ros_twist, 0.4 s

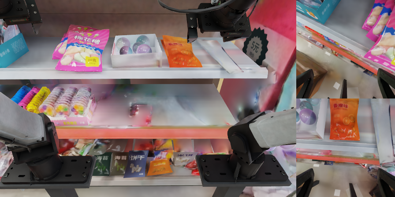R 218 -163 450, 68 6 -74, 8 -100 -1, 97. L 215 338 465, 53 30 -79, 50 -87 0, 98. Camera -249 2 598, 80 -2 -60, -1 -100 1

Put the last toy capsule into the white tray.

right_twist: {linear: {x: -0.001, y: 0.000, z: 0.000}, angular: {x: 0.00, y: 0.00, z: 0.00}}
right_gripper: {position: 0.098}
left_twist: {linear: {x: 0.000, y: 0.000, z: 0.000}, angular: {x: 0.00, y: 0.00, z: 0.00}}
left_gripper: {position: 0.098}
